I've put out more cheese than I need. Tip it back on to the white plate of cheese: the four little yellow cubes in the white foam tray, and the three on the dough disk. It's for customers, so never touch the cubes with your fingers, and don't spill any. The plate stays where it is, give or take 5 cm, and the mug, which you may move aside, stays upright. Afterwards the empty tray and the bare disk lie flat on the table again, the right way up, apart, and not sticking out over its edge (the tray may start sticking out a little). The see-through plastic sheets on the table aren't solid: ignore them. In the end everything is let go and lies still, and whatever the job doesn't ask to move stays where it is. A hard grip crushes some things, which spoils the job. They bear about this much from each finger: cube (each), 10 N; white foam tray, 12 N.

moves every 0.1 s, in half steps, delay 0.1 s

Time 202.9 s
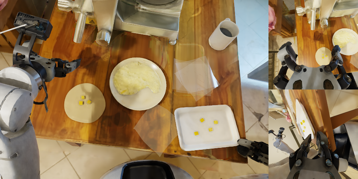C568 R609668268437558552545582464017e627605165 L462627324519560578597501476120e467617204

R495504506
R498502504
hold
hold
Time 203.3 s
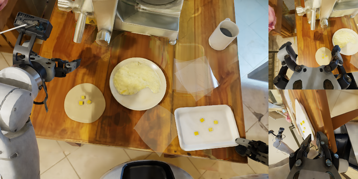C568 R609669269437558552545582464017e627606165 L462627324519560578597501476120e467617204

R497500499498500501489
R493500497498500501489
R493500497500500500495
R494498499
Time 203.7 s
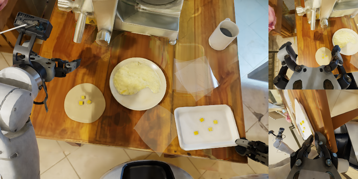C568 R608669269437558552545582463005e627606165 L462627324519560578597501476120e467617204

R497494499
R500488500
R500476500
R502466499
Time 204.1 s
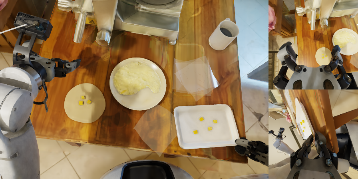C568 R608667269437558552545582463005e626605164 L462627324519560578597501476120e467617204

R502456499
R501450497
R499468498
R499488498
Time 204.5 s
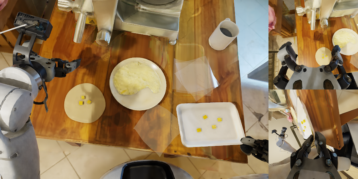C568 R608659269437558552545582464004e627604163 L462627324519560578597501476120e467617204

hold
hold
R487494526504500499500
R473488553508498497500
R476486546508498497500
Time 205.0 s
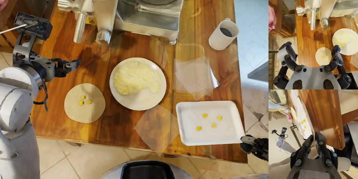C568 R606659273438557553545582465004e627605164 L462627324519560578597501476120e467617204

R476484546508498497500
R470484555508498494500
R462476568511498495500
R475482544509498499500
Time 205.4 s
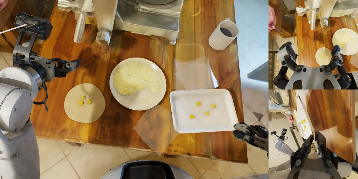C568 R600656283439557555549582469004e627610171 L462627324519560578597501476120e467617204

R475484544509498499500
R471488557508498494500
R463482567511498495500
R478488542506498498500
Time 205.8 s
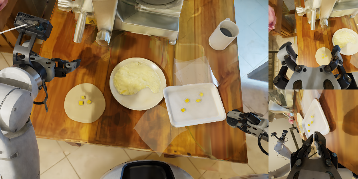C568 R595653293440555558551582475003e627615178 L462627324519560578597501476120e467617204

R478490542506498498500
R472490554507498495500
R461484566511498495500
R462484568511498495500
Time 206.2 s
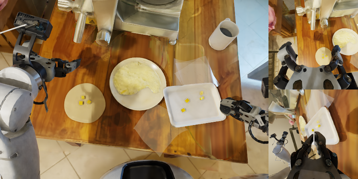C568 R589651303441554560554582479003e626619186 L462627324519560578597501476120e467617204

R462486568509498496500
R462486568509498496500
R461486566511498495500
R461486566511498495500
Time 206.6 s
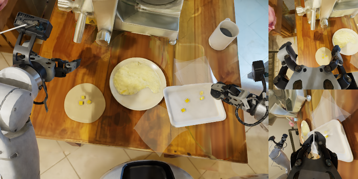C568 R582649316443552563557581485003e624623198 L462627324519560578597501476120e467617204

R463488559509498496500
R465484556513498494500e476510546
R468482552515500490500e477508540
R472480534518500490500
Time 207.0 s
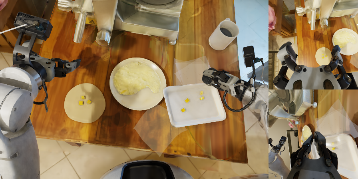C568 R576647327445550567562578492003e621625206 L462627324519560578597501476120e467617204

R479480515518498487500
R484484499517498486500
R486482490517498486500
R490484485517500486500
